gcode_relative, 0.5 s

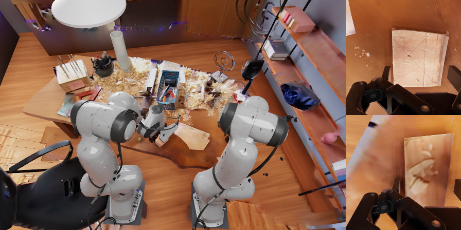R 355 -427 14, -1 1 -100, -33 94 2, 82. L 356 79 25, 0 0 -100, -79 62 0, 89. Camera -171 -5 1188, 52 0 -86, 4 -100 3

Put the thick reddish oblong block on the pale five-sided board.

T1 G91 G1 X1.3 Y-0.5 Z1.1 A0.1 B-0.1 C0.0 S78.3
